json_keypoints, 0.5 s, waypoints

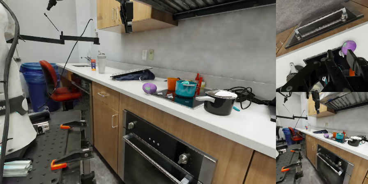R 408 144 327, 19 -2 -98, 7 100 -1, 31. Camera 214 -458 229, 37 89 -27, 93 -37 6
{"arm": {"points": [384.8, 146.7, 444.6, 406.2, 118.7, 327.0, 409.7, 169.8, 326.6]}}

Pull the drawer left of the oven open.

{"arm": {"points": [346.3, 236.4, 315.4, 400.4, 176.9, 223.5, 385.2, 213.7, 201.9]}}
